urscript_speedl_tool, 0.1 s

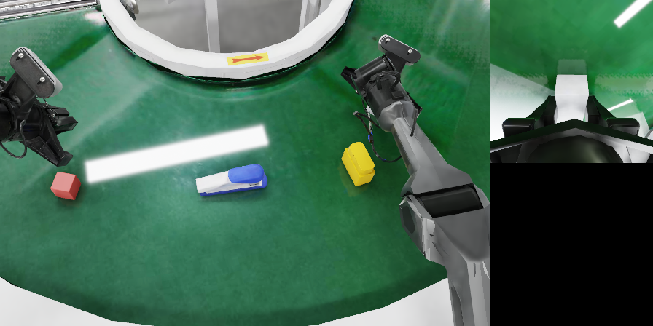R 280 814 588, 33 84 43, -80 0 60, 31. L -279 635 418, 34 78 53, -67 -19 72, 5. Camera 829, 0 88 47, 100 0 0

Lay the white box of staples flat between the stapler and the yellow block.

speedl(in_tool([-0.014, 0.003, -0.038, 0.00, 0.00, 0.00]), a=5) # right
rq_move(178) # right
speedl(in_tool([0.000, 0.000, 0.000, 0.00, 0.00, 0.00]), a=5) # left
rq_move(239) # left
